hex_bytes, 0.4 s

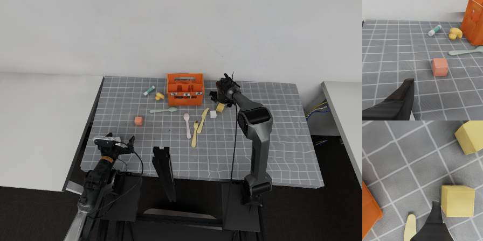R 228 876 599, 13 97 23, 88 0 -48, 60. L -261 796 358, 20 36 91, 98 -7 -18, 100. Camera 941, 0 87 49, 100 -1 0

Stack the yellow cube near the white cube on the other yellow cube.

7B18039287FE7F47F965F800800800800800800000
